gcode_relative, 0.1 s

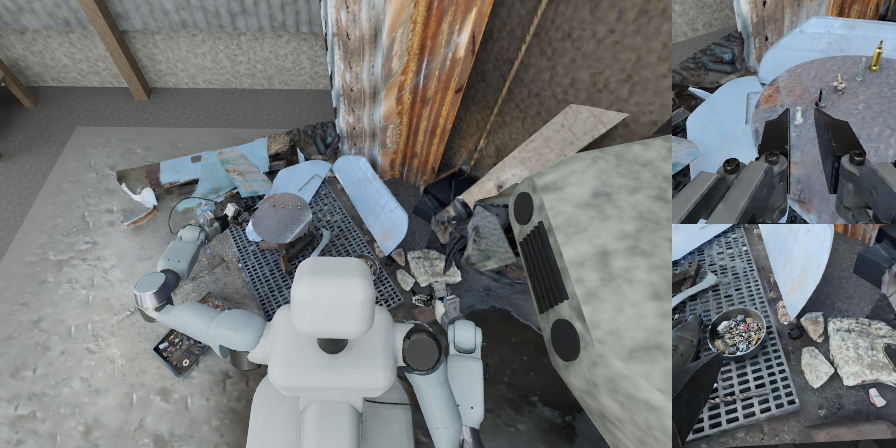R 300 -338 358, 78 20 -58, 25 -97 0, 101. L 643 348 357, 69 -67 -29, -70 -71 -2, 16. Camera -199 -7 1617, 52 0 -86, 1 -100 0

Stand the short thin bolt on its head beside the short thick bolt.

T2 G91 G1 X-4.7 Y4.1 Z8.3 A0.0 B-0.3 C0.0 S57.2
